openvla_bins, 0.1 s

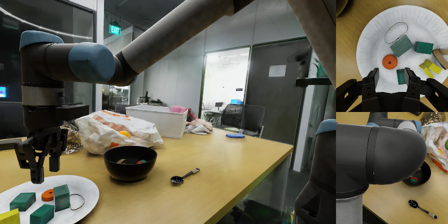R -286 137 386, -6 99 12, 2 12 -99, 46. Camera 276, 7 -99 -12

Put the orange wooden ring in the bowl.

129 131 129 128 128 128 139
